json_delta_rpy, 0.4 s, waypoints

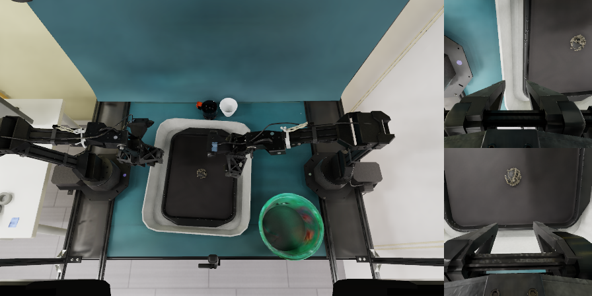R 14 -37 171, 3 36 -93, 100 -8 0, 52. L 7 253 169, -1 -11 -99, -5 -99 11, 32. Camera -310 -18 1065, 39 0 -92, 0 -100 0

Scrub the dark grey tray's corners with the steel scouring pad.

{"right": {"position": {"x": -1.9, "y": 1.3, "z": 2.5}, "rotation": {"roll": 0.2, "pitch": 0.4, "yaw": -0.3}}, "left": {"position": {"x": 0.6, "y": -0.9, "z": 1.3}, "rotation": {"roll": -0.3, "pitch": 0.1, "yaw": 0.0}}}
